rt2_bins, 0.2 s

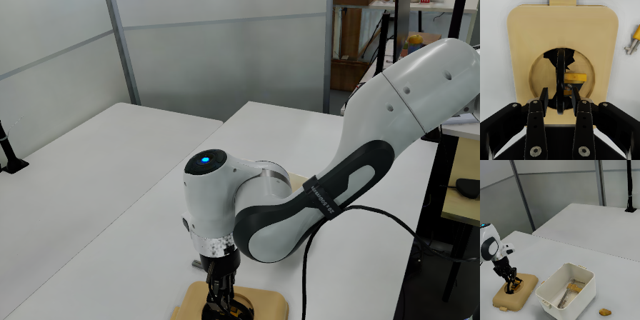R 495 310 94, -1 0 -100, 36 -93 -1, 36. Camera 138 710 787, 49 -67 -55, -83 -55 -7

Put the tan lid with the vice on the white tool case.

0 128 128 128 128 128 128 150
